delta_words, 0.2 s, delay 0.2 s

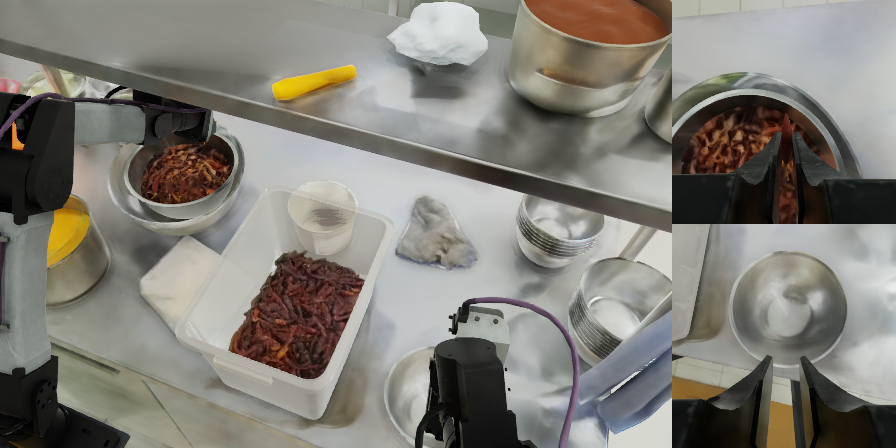R 149 665 245, 11 68 72, 99 0 -16, 21. L -255 690 810, 31 52 79, 92 6 -40, 9. Camera 872, 0 78 63, 100 0 0

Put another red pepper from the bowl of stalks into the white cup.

R right 0 tipaway 0 open 1 L right 115 down 22 away 16 tipaway 13 cw 37 tipleft 5 close 3
